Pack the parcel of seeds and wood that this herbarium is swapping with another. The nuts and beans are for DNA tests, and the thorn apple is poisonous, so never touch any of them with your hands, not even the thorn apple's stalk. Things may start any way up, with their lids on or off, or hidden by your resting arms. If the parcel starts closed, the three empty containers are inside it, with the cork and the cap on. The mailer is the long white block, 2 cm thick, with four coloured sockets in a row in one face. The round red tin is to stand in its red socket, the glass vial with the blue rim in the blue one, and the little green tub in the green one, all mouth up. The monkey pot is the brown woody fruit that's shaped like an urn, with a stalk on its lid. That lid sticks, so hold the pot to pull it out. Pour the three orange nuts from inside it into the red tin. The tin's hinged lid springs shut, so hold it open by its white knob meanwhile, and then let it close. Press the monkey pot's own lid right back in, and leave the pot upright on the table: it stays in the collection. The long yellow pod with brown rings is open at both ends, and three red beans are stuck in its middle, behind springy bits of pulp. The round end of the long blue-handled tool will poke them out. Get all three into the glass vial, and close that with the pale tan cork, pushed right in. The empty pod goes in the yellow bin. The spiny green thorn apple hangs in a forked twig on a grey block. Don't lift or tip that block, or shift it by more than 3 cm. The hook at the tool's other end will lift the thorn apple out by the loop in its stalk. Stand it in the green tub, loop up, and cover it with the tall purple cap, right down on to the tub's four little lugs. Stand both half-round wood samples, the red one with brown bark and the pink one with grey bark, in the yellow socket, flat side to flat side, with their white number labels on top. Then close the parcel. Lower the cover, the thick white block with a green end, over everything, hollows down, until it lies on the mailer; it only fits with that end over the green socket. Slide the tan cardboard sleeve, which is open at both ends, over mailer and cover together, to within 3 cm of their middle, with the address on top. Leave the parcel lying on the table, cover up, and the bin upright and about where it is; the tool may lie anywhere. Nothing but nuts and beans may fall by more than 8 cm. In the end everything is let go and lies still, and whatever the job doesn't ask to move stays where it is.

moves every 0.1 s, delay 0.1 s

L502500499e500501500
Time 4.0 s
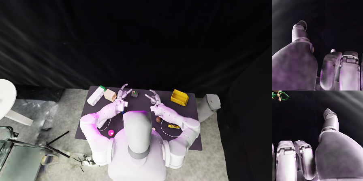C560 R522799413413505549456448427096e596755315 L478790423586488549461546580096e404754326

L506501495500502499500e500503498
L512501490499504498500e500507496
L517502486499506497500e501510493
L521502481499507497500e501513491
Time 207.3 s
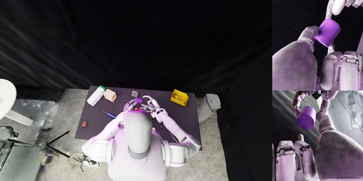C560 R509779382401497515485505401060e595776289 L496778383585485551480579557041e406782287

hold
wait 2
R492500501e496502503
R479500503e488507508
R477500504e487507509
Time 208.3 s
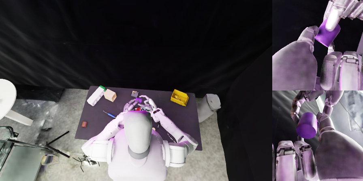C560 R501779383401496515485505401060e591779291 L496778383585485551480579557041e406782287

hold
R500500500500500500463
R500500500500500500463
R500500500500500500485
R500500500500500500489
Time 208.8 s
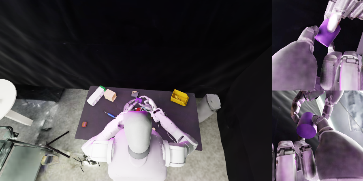C560 R501779383401496515485505401040e591779291 L496778383585485551480579557041e406782287

R500500500500500500489
R500500500500500500489
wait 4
L500499500500500500521
L500499500500500500521
L500500500501500500512
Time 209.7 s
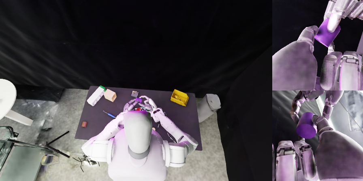C560 R501779383401496515485505401040e591779291 L496778383585485551480579557048e406782287

hold
hold
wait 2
L489503495e490495492
L470507484e473486477
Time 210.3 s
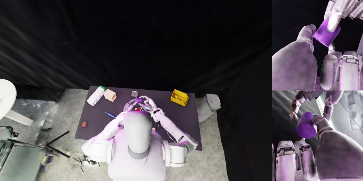C560 R501779383401496515485505401040e591779291 L494778383585484551480579558054e404781285

L468507480e471483474
L484504489e485490487
L496501498
hold
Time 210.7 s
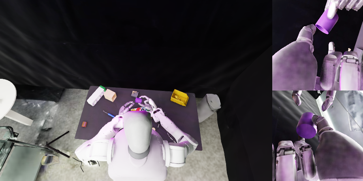C560 R501779383401496515485505401040e591779291 L486780378585485551480579558054e397776279

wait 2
L490502500e492493498
L469503500e474477495
L455501501e464464493
L463498501e471468495
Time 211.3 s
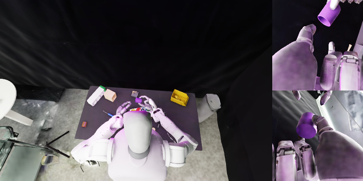C560 R501779383401496515485505401040e591779291 L478780378585484551480579558054e392772278

L484499500e488485498
L497500499
hold
hold
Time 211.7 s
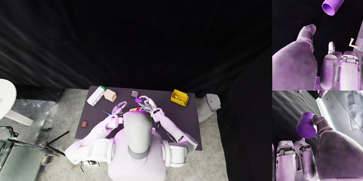C560 R501779383401496515485505401040e591778292 L471780378585485551480579558054e385765277

hold
R496500498501498498490e500499502
R486499493502493494490e502496507
R475499486503487488490e503492514
R469502480505481481490e505487520
R469510476506478473490e506482524
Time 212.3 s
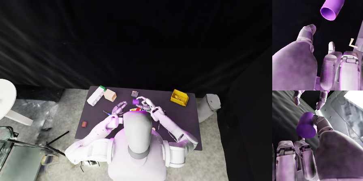C560 R494779379401510500501510400040e592776296 L471780378585485551480579558054e385765277

R475519474508479467490e507478526
R488529477509480461490e507474527
R505536485511483456490e507471526
R524536497513487454490e508469524
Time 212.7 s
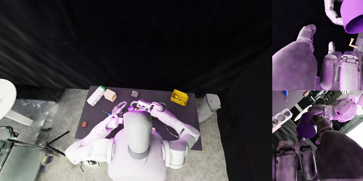C560 R486790368424560476537511408040e594766307 L471779378585485551480579558054e385765277

R541533509515491453490e508467521
R553524520517496454490e507467518
R559511527517500458490e507469514
R559500530517502463490e506472511
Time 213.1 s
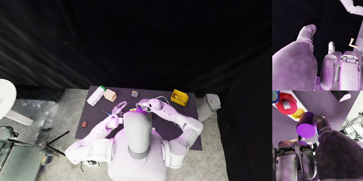C560 R504803373484598490551500414040e597753315 L471779378585485551480579558054e385765277

R552492528515502470490e504477507
R540489521512502478490e503483505
R523492512507502487490e502490503
R508497504502501495490e500496501
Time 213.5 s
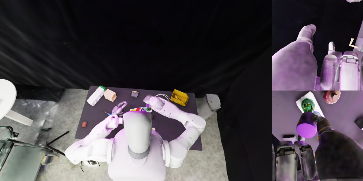C560 R524801384523597510548498412040e599744318 L471779378585485551480579558054e385765277

hold
hold
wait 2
R500506500
R500512500
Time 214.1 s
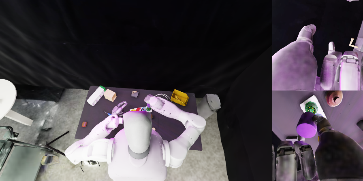C560 R525801384526596511547498412040e599743318 L471779378585485551480579558054e385765277

R499514499
R499509499
R500509500
R500511501
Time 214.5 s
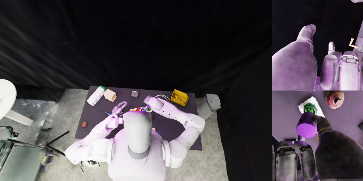C560 R525805384526596511547497412040e599745318 L471779378585485551480579558054e385765277

R499512500
R499510500
R500509500
R500508500
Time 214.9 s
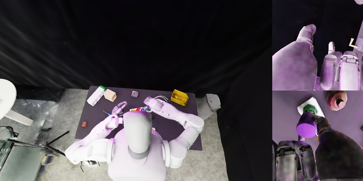C560 R525810384526596511547497412040e598747318 L471779378585485551480579558054e385765277

R500507500
R500507500
R500507500
R500506500
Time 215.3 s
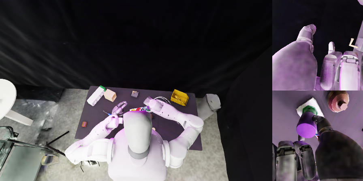C560 R525813384526596511547497412040e597748318 L471779378585485551480579558054e385765277

R500504500
R500504500
R500504500
R499504500
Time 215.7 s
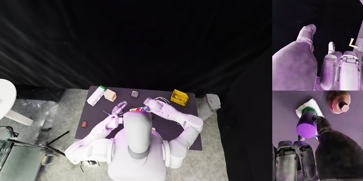C560 R525815384526596511547497412040e597748318 L471779378585485551480579558054e385765277

R499504501
R500504501
R500504500
R500504499
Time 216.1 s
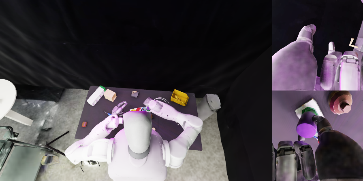C560 R525817384526596511547498412040e597749318 L471779378585485551480579558054e385765277

R500504500
R500504500
R499504500
R500504500
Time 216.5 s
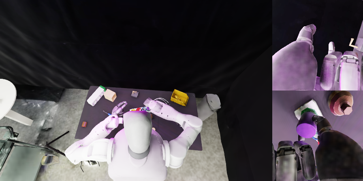C560 R525818384526596511547497412040e596749318 L471779378585485551480579558054e385765277

R500503500
hold
hold
hold
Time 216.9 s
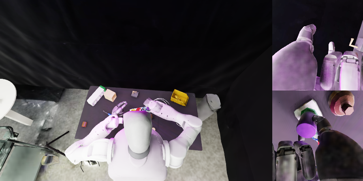C560 R525819384526596511547498412040e596750318 L471779378585485551480579558054e385765277

hold
R500500500500500500524
R500500500500500500524
R500500500500500500515
hold
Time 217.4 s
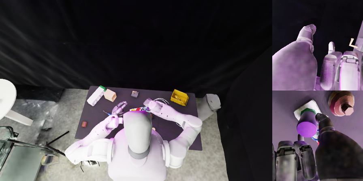C560 R525819384526596511547498412056e596749318 L471779378585485551480579558054e385765277

R500481500
R500463500
R500456502
R500457501
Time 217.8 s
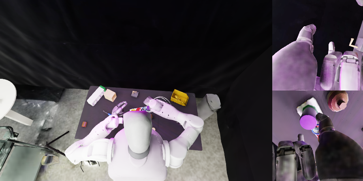C560 R525809384526596511547498412057e598746318 L471779378585485551480579558054e385765277

R500457500
R500457500
R500457500
R500457500
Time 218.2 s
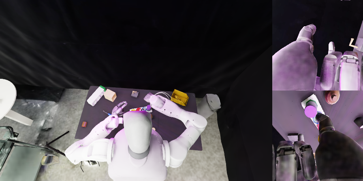C560 R525791384526596511547498412057e600740319 L471779378585485551480579558054e385765277

R500475500e502483503
R499493500e501489502
hold
hold
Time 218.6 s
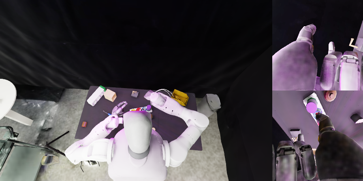C560 R525783384526596511547498412057e600735320 L471779378585485551480579558054e385765277

R500502498e501502498
R500511493498499504500e505507493
R501522485496499508500e510514484
R503530476494499511500e514519476
